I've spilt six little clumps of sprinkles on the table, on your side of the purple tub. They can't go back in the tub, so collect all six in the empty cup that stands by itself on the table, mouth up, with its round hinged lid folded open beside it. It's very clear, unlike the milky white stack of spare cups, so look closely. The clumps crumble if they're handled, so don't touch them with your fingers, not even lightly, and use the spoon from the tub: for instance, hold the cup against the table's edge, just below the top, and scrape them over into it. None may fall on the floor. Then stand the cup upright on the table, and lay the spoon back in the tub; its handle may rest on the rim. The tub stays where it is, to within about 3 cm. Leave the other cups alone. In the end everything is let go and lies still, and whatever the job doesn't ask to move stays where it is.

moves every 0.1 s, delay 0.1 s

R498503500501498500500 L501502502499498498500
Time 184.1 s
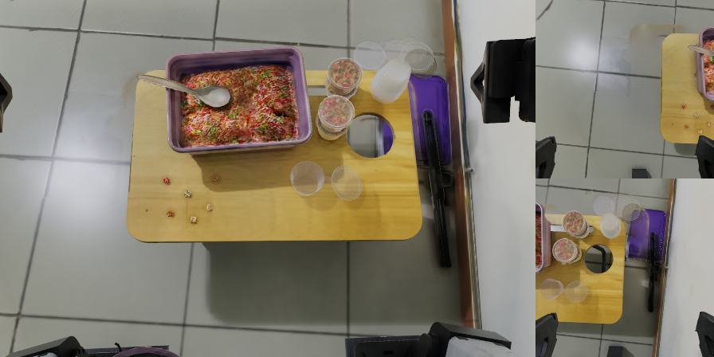C572 R567605310498588547600499506090 L430606306497589545600501505090

R496506499501496501500 L503504504497497496500
R491513498503492502500 L506509508494493491492
R486515497506487503500 L508513511491490487492
R481516496508483505500 L512515513489488484492
R479515498510481505500 L516515513488487481500
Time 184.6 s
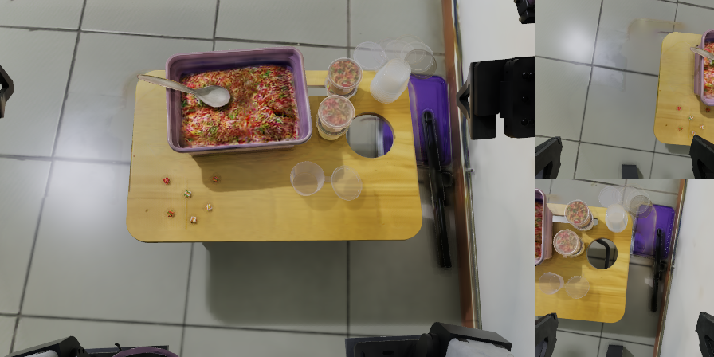C572 R564612309493589546599501513090 L430610309500592539599494512082

R479515501511481506500 L518514512488486480494
R478516502511480506500 L519514511488485479500
R478516502512480506500 L519514511487484479493
R478516502512479506500 L520514511486484479495
R477515501512479506500 L520515511486484479494
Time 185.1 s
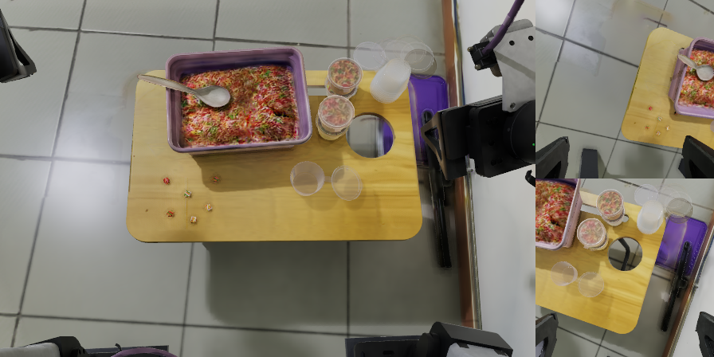C572 R558623306477584548594506534090 L434617317515595527592477532072

R477514502512479506500 L521515510486485478500
R477514501512479506500 L521514510486485478494
R477515500512479506500 L521513511486485478500
R477515500512479507500 L520513511485484478494
R477514500512479507500 L520513510485484478500
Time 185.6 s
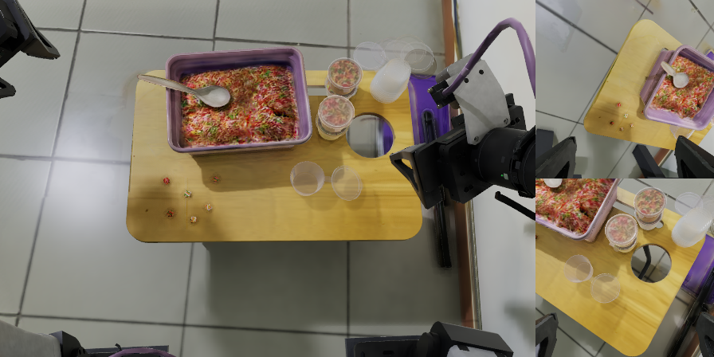C572 R551634305460579547583509555090 L438625324532593517578464552062

R477514500513479507500 L520513510485484477493
R477515499512479507500 L520512511485484477495
R477516499512479507500 L520511512484484477494
R477517499511479508500 L518511512484484477500
R476517498511479508500 L518511512484483477494
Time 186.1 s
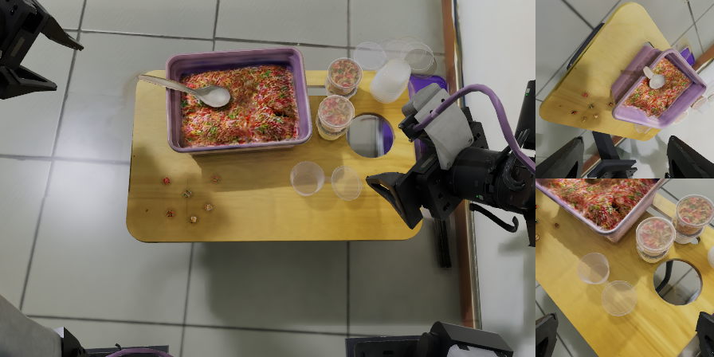C572 R544644304445571544569508572090 L444633330551586510558458570053

R476517497511479508500 L517511511484483477500
R475516497511479508500 L516510513484483477494
R475516497511479508500 L515511515484483477495
R477515499510480508500 L515511516484483477495
R478514500510481508500 L515510516485482477500
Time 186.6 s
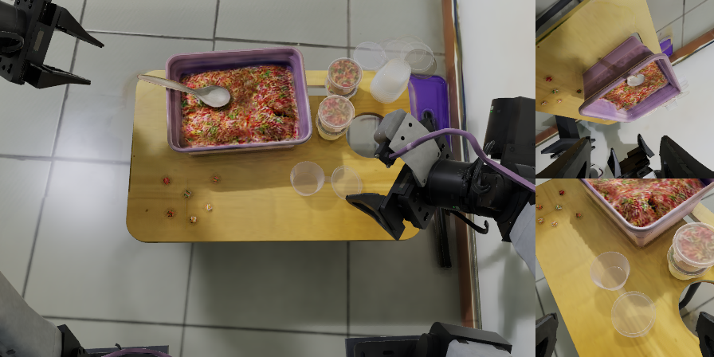C572 R538654302432565535551506586090 L448640335568573506534461586043

R480512501510483507500 L515511513484483477500
R481510500509485507500 L514512509483485478500
R485505500507488506500 L511512504484489482500
R487503500506490506500 L509512501485491484500
R488502499504491506500 L508509498486493486500
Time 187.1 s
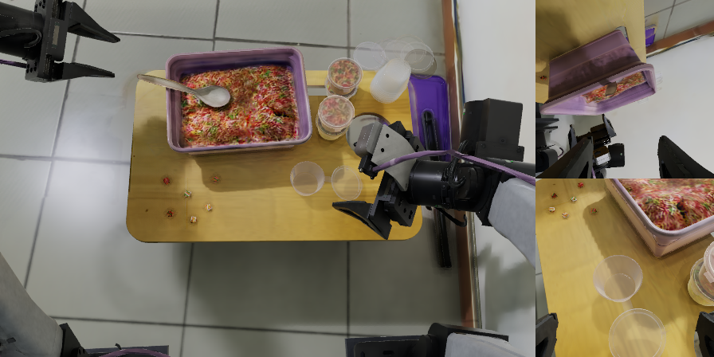C572 R533661304425559528536501593090 L452646341580560509513469594042

R488502497503492506500 L508508496487494486500
R489502496502493506500 L507509495487495487500
R490500497502494505500 L506508495487495488500
R490501496501494505500 L506508495487495489500
R489502495500494505500 L506507494487495489500
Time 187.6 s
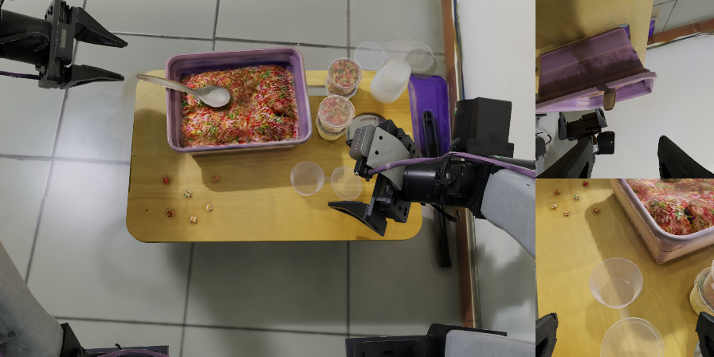C572 R531664305422557526530497595090 L454650341584553508507476597042

R490501495500494505500 L506506494488496490500
R492499495500495505500 L505504494489496491500
R493497495500496505500 L504502494491497492500
R493496495499497505500 L503500494492497493500
R494496495499497505500 L503500494492498493500
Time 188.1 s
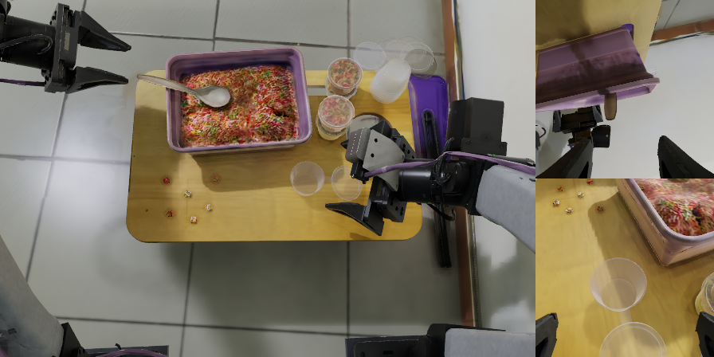C572 R530665305421556525527496596090 L455652341586550507504480598042

R494496494498497505500 L503500494492498494500
R495497495498498504500 L502500494492498495500
R496497497499499502500 L501499495495498496500
R497498497 L500498497497499498500
R499499498 L500499498
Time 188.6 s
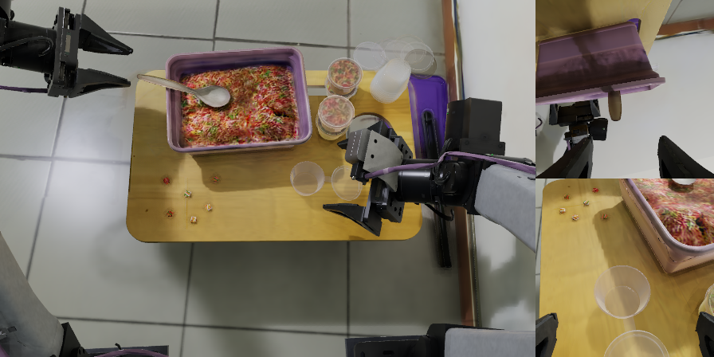C572 R529665304419553523525496597090 L456652340588546506501485599042

hold
hold
hold
hold
hold
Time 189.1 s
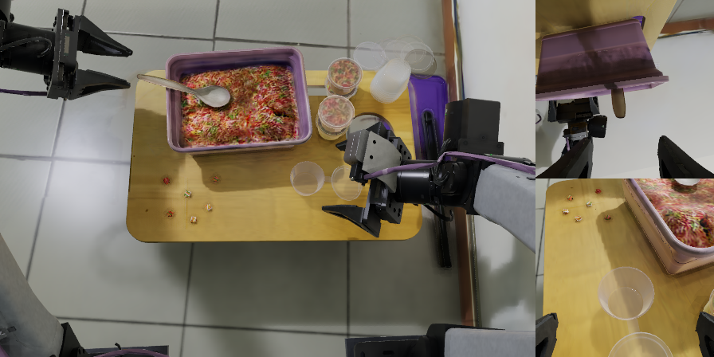C572 R529664304418553522525497597090 L456652339589546506501487599042

R497503501500500500493 L504503500500502500495
R493507502500500500493 L508506500500503500495
R488512503500500500493 L514510499500506500493
R486516505 L516511499501507501495
R488517507 L519511499502508501500
R493513509 L515507499503507501500
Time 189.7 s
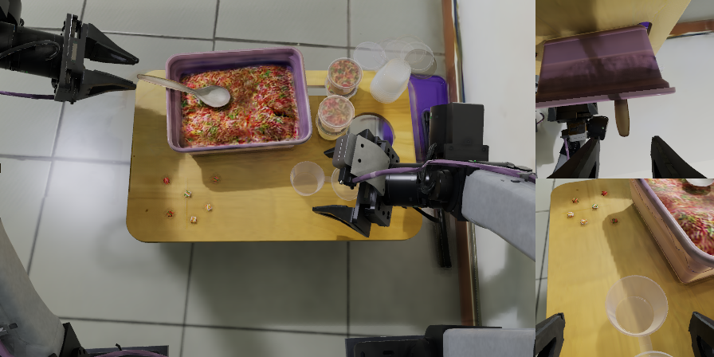C572 R524667302417552520523500597080 L458655339589545502503490599033

R495511510502503498493 L511506500504505501495
R496511509502503498493 L508506501504504501495
R495513507501502498500 L508507501504504501500
R496513507500502498500 L510508501504504501500
R498511508501502497500 L509508501503504501500
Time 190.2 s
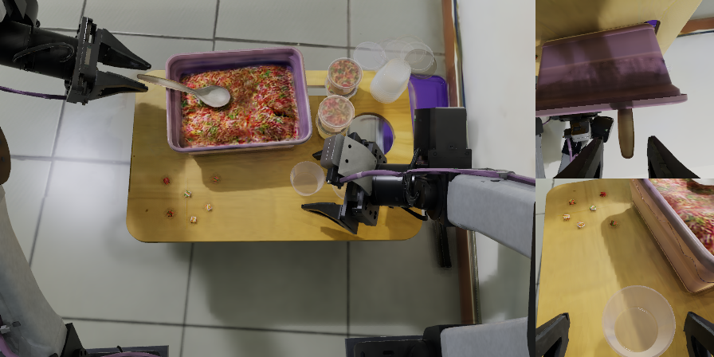C572 R521669304416551520523500597074 L461657339589545499507489599028

R498511507501502497500 L509508500503503501500
R497511507501502497500 L509509500503503501500
R498511505501502497500 L508508500503503501500
R500509505501502497500 L507506500502502501500
R502508505501502497500 L505505500
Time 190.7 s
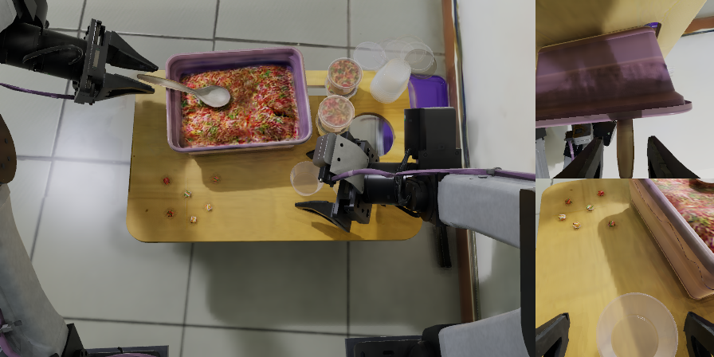C572 R519671304416551520523500597074 L463658339589545498509488599028

R502507505501502497500 L504504500
R502507504501502497500 L504504499
R502507504501502497500 L504504499
R502507503 L504503499
R502505502 L502501500
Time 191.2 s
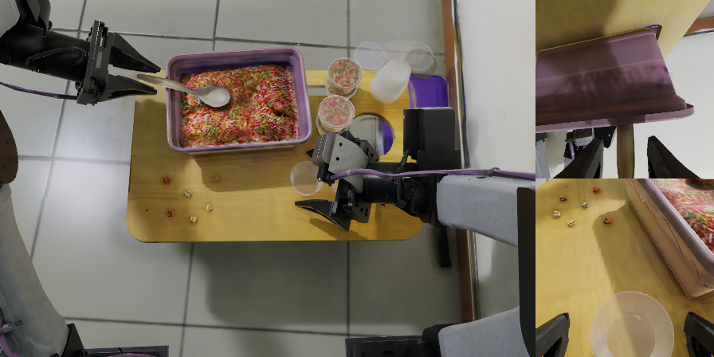C572 R519672305418552522525499597074 L464659339589545497509487599028

R501502501
hold
hold
hold
hold
R500499499500500501470 L500500500500500500473
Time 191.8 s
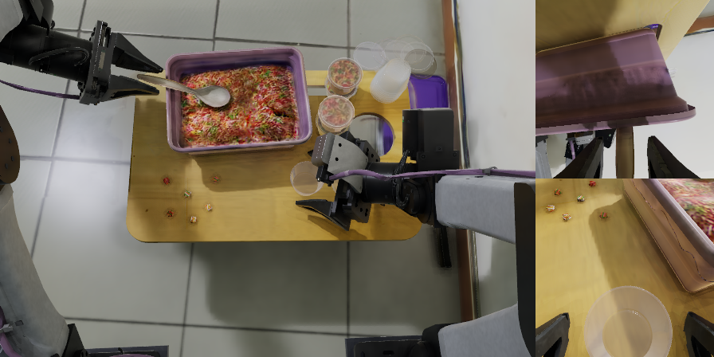C572 R520673306419554522525498597074 L465659339589546497510487599028

R500499499500500501470 L499500500500500500473
R500499500500500501485 L499500500500500500488
R500499500500500501495 L500500500500500500488
R500499500500500501495 L500500500500500500488
R500499500500500501495
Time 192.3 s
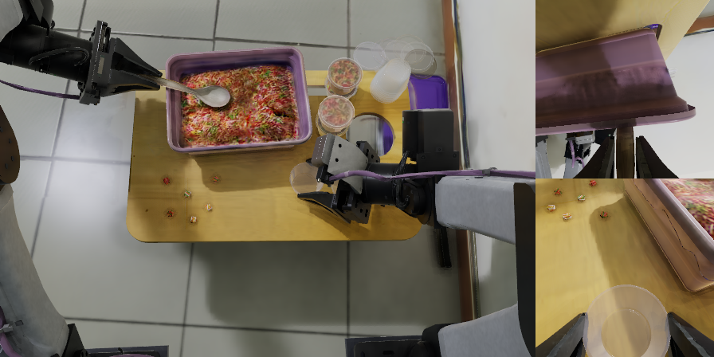C572 R520673305419553522526498597049 L465659339589546497510487599013

R499495499500500501505 L499494498502501501490
R499492499 L499488497503502501490
R496485496 L500476493508504503490
R492479493 L500465490512507505490
R482479486500503501500 L500458486519509506490
R474484480498505500500 L500456483523511507490
R469491477497509500500 L501462480523512508490
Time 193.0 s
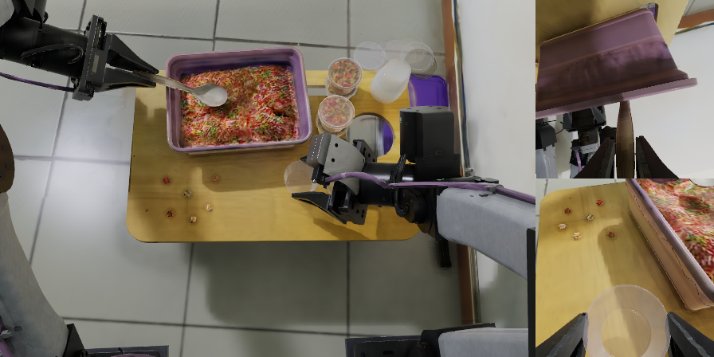C572 R516667302418552523525497597049 L464653337587549497515478596013

R468492485499512500500 L501470480523513508490
R476493496501513500500 L501479484518511507490
R476490501503516501500 L500482482518511507490
R473488501504518501500 L500481480520511507490
R477488501505515502500 L500483483518510506490
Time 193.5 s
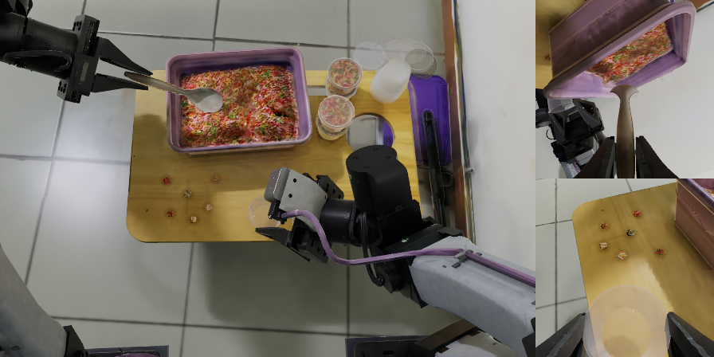C572 R503667290420555524529501596049 L464645330583556498529460587013

R479487504505519503500 L499480483522511507490
R481488505505523503500 L499482481525512508490
R477488499505525503500 L499485475527513509490
R480487501505529504500 L498484475529514509490
R483486505505532505500 L497487476530514509490
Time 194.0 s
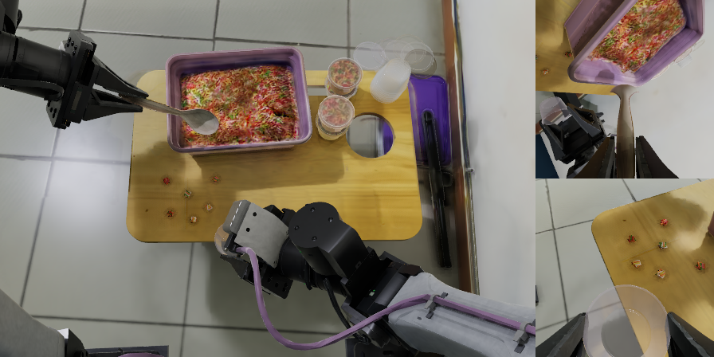C572 R492668281424557533540500592049 L465640320579561500542446573013

R486488506505534505500 L496491477530514509490
R485489506505535505500 L495496476530514510490
R482484507506535507500 L495497478531514510490
R482484507506535507500 L494499479531514510490
R487490506506535506500 L493501481531514510490
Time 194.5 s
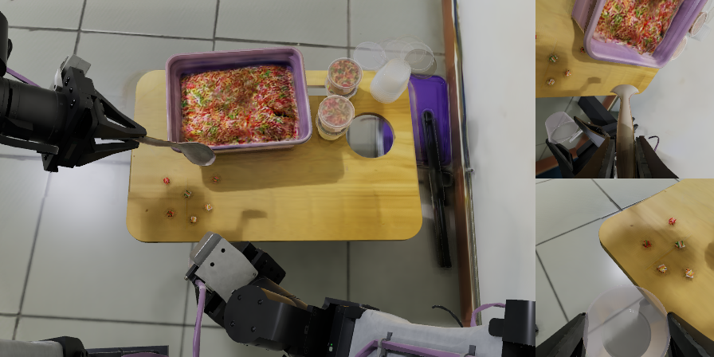C572 R483668273436556553562497578049 L465638307574567506557433548013

R492498505505534504500 L493505482531514510490
R495504504505533503500 L493507483531514510490
R498509505506529503500 L493510485532514511490
R500512505506525503500 L493512488532514511490
R503517508506519503500 L494515491531513510490
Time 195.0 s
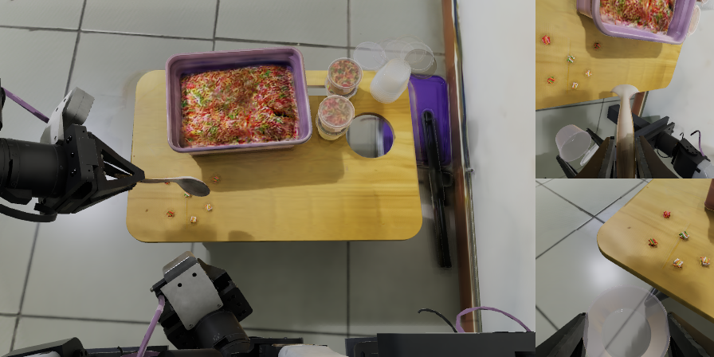C572 R476672270454555570583497556049 L465642295570570515568429519013

R503516510506514503500 L494515495529512510490
R501509510506510503500 L494511500524509508490
R497502508506507505500 L493508505521507507490
R493496508506505507500 L493507508518505506490
R493496508505504506500 L494508507515505505490
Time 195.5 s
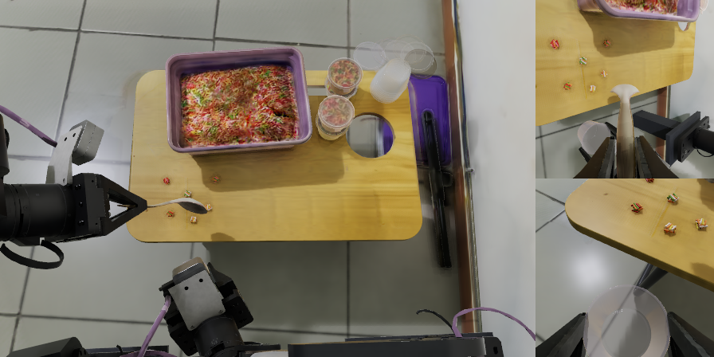C572 R478682271464555575588494547049 L465648289567571522573432496013

R494496508505504505500 L495506507514504504490
R496497508505504504500 L495505508513503504490
R497496507505504503500 L496501508512502504490
R497496507505504502500 L496500508511502504490
R497496507505503502500 L496501508511502503490
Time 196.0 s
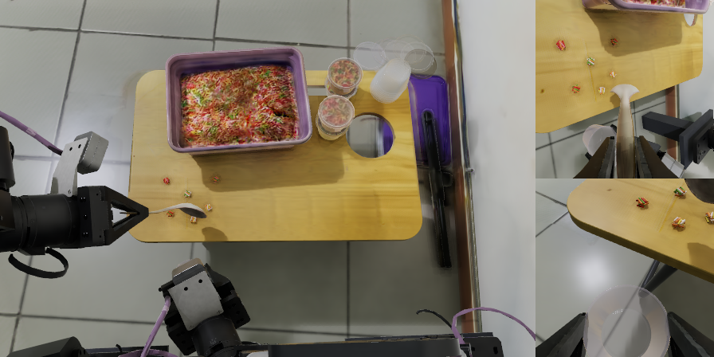C572 R477684271463554575588497547049 L464652288567571524574433490013

R497497508505503503500 L496504507510502503490
R497496508506504503500 L496502507509502503490
R498494508505504502500 L496498509509501503490
R499493508505504501500 L496496509509501503490
R498492508506503501500 L496496508508501502490
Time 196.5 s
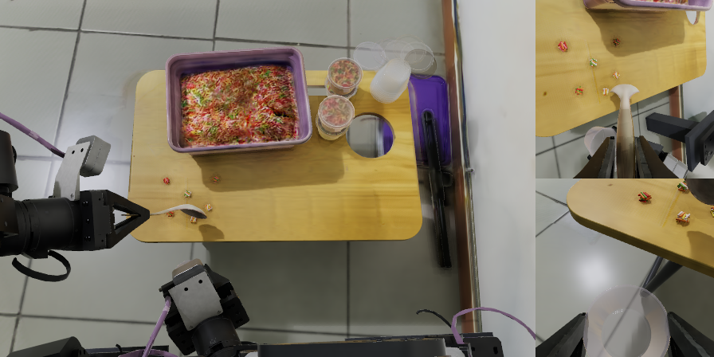C572 R477685271462554575588497547049 L464654288566571525574434488013

R498492508505503501500 L496497508507501502490
R499493507505503501500 L496497507507501502490
R500495506504503501500 L497497506506501502490
R500497504503502500500 L498497505505500501490
R501499502 L499498503503500501490
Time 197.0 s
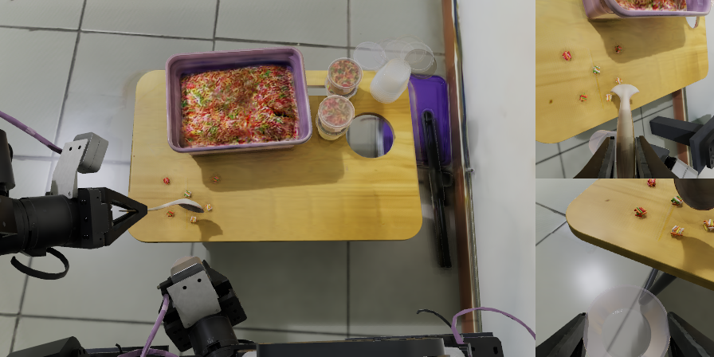C572 R476683272463550578590497544049 L464653290566570528575436484013

hold
hold
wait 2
R500501502 L501502501
R500501506 L501504503
R500501508500499501500 L501507502
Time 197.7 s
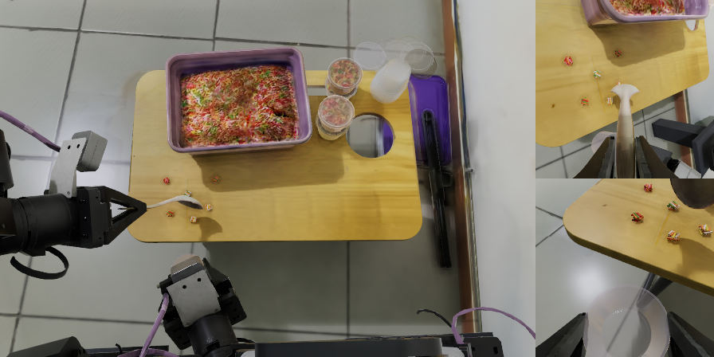C572 R476683273464549579590496543049 L463653290565570529576437483013

R500501507 L501509501
R500502505 L501511500
R500503502498498500500 L501508500
R500504501498497500500 L500507500
R500505500497497500500 L500506500
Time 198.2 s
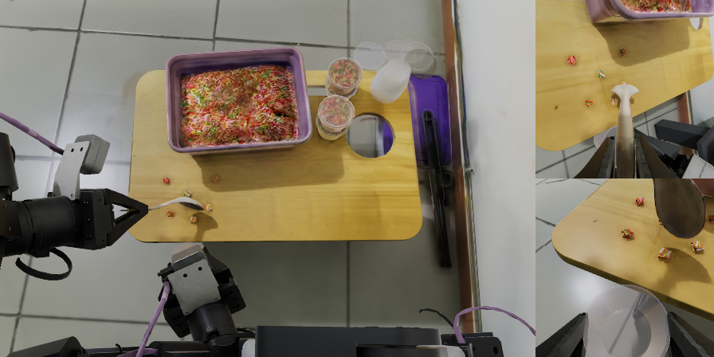C572 R476682277465547581591497541049 L463656290565570529576437482013

R501505499497497500500 L500505500
R501505499497498499500 L500504500
R501505499 L500503500
R501504499 L501502500
R502504499 L501502499
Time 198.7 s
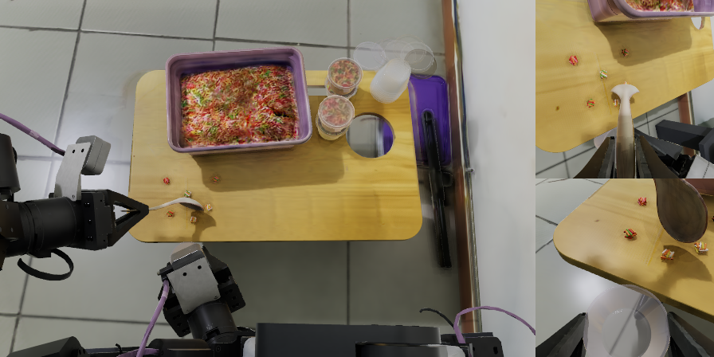C572 R476682277464547580590497543049 L463657290565570530576437482013

R502504499 L501502499
R502504499
R502503499
R502502499
R502501499
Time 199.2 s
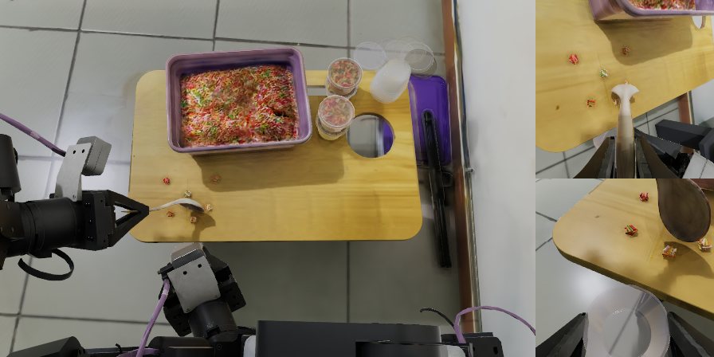C572 R476683277463549579590498543049 L463657290565570529576437483013

hold
hold
hold
hold
hold
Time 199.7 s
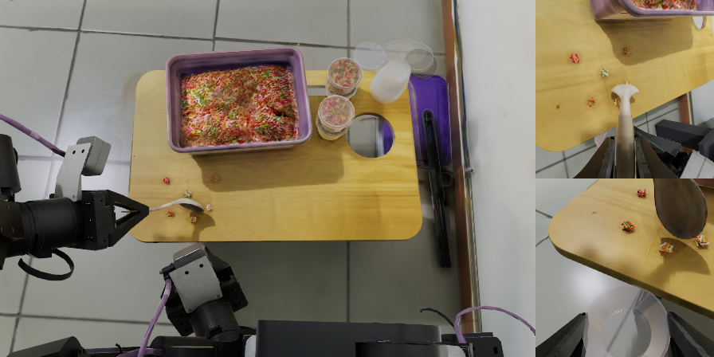C572 R477683277464549579590497543049 L463657290565570529576437484013

L500502499
L499504497
L499507492
L499508489501501501490
L497507483
L495507477
L494507472498501503490
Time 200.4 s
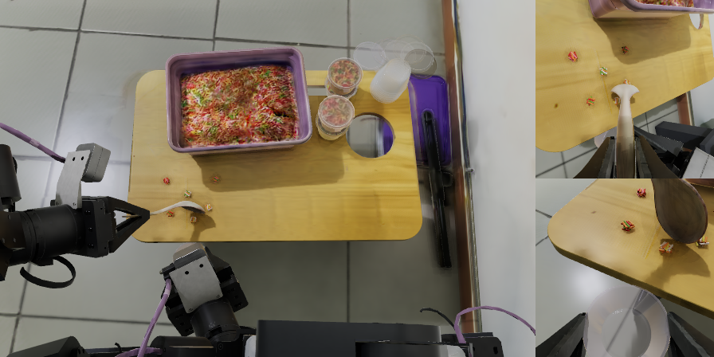C572 R477683277464550579590497543049 L463658288566568532575436482013

L494507469496501503490
L495506468496502502490
L496505468495503502490
L498504471495503502490
L501503474495504502490
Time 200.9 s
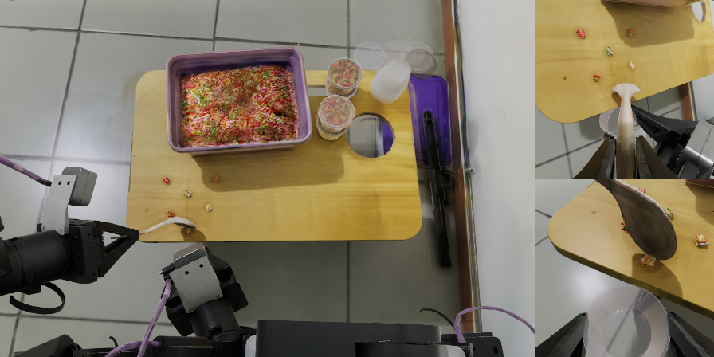C572 R477683277464550579590497543049 L460659282565568534576437482013

L502496480495503501490
L502489485496503501490
L502480495497504501490
L502471506499505502490
L507473522501508503490
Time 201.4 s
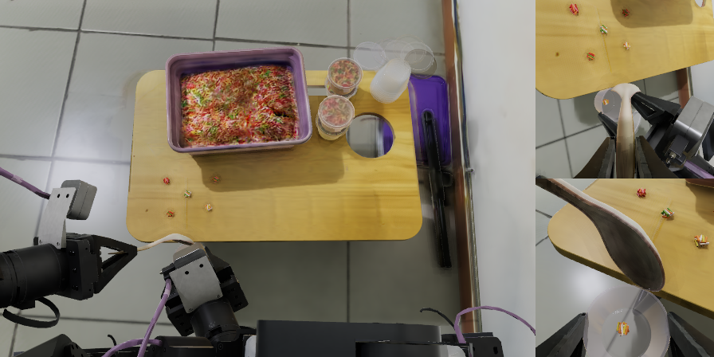C572 R477683277464550579590497543049 L460656277564570530576438482013

L513480530500510502490
L510489524499507501490
L509494531500505501490
L511494534502505502490
L513492536504506502490
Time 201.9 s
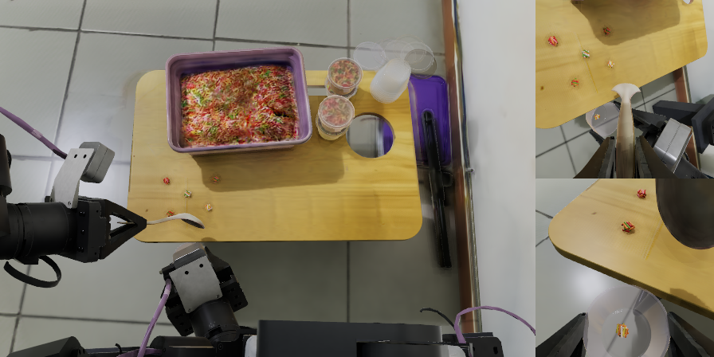C572 R476683277464549579590497543049 L465652286566572519574438475013

L511496534505504502490
L508499529504503502490
L507501526504503502490
L504499522504502501490
L502500516504501501490
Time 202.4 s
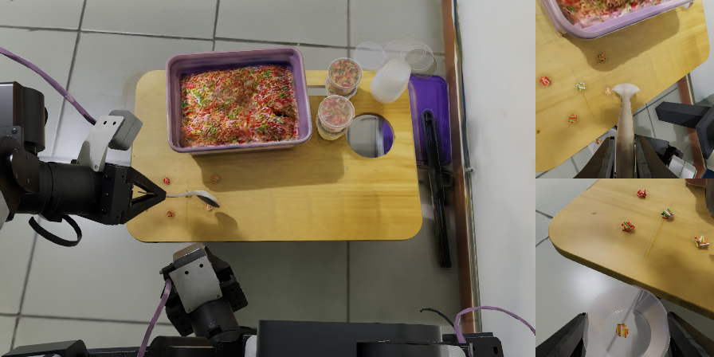C572 R476683277464549579590497543049 L470653295566573515573440469013

L500500510504501500490
L500502507504501500490
L500504505503501500490
L500505503
L500506501
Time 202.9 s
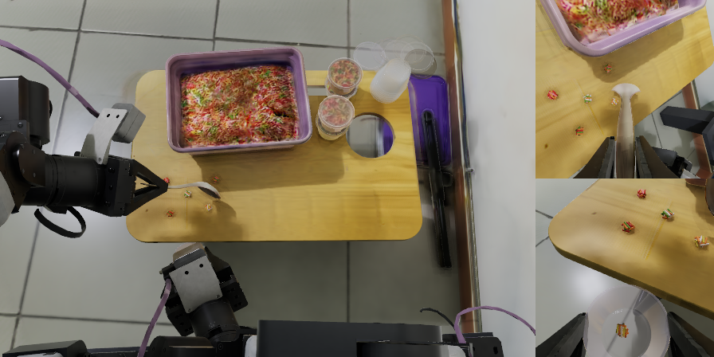C572 R476683277464549579590497543049 L470655298566573517574441468013

L500506500
L500504500
L500502500
hold
hold
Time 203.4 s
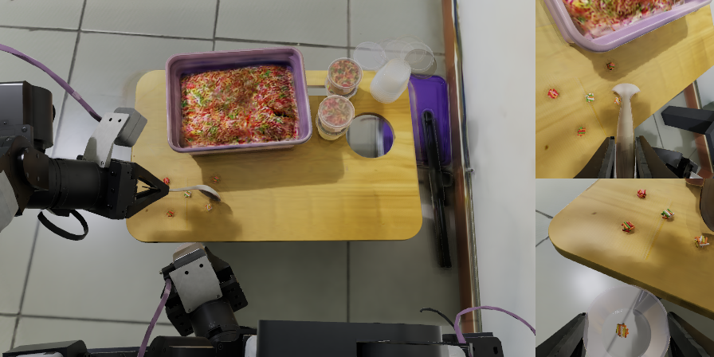C572 R476683277464549579590497543049 L470657297566573516574441468013

hold
hold
L500502498
L499504496500500500490
L497505491
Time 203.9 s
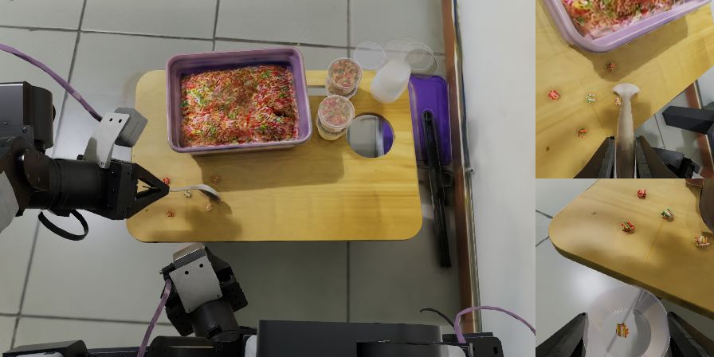C572 R476683277464549579590497543049 L470657297566573516573441467013

L494505488499499501490
L491505481
L489505476497499502490
L488505473497500503490
L488505471496500503490
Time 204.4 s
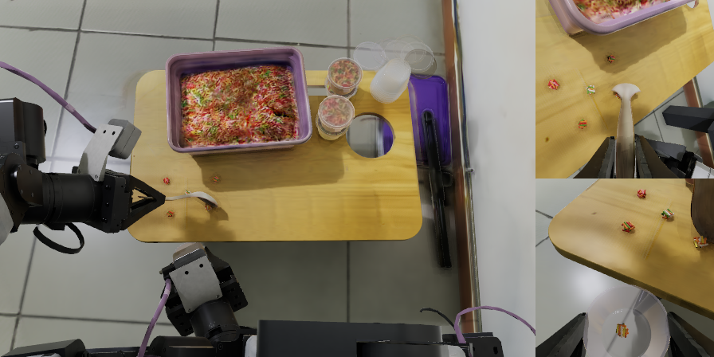C572 R476683277464549579590497543049 L468658294567572519573441466013

L488505470496501503490
L488505468495501503490
L489505468495501503490
L490504467495501503490
L491503469494502503490
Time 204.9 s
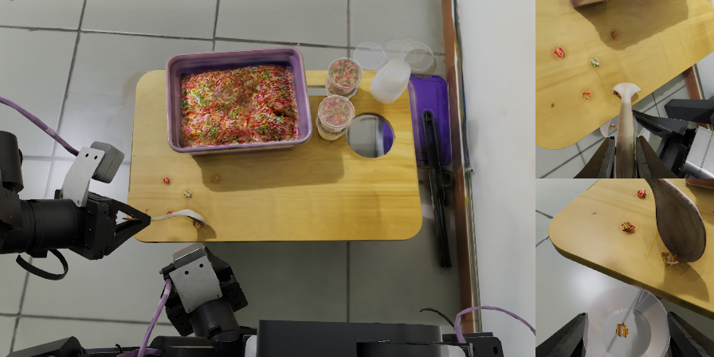C572 R476683277464549579590497543049 L464658286567572521574442466013

L492502471494502502490
L495498477494502502490
L498494482495502502490
L501484490497501501490
L502474498499500500490
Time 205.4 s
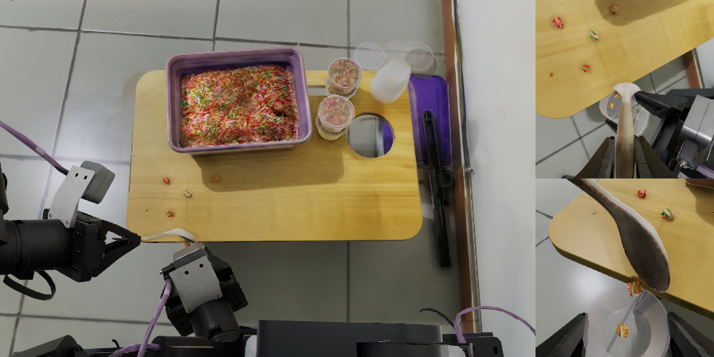C572 R476683277464549579590497543049 L462657280566573518574442467013

L507474517505498498490
L512479531509497496490
L512488526507497495490
L512492535509495493490
L513495540511494492490
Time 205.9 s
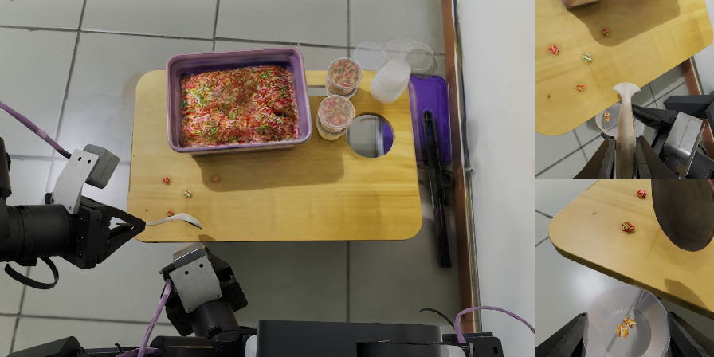C572 R476683277464549579590497543049 L464653285566572522574444463013

L515497540511495492490
L514499537511495492490
L511499535510495493490
L509499532509496494490
L508498527508497494490
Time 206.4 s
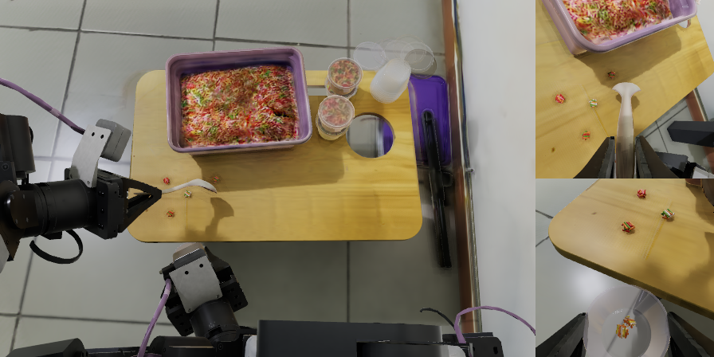C572 R476683277464549579590497543049 L468655296568566532573444461013

L506499520507498495490
L505500514505499496490
L505501510504500496490
L505501508503500497490
L505501506502500497490
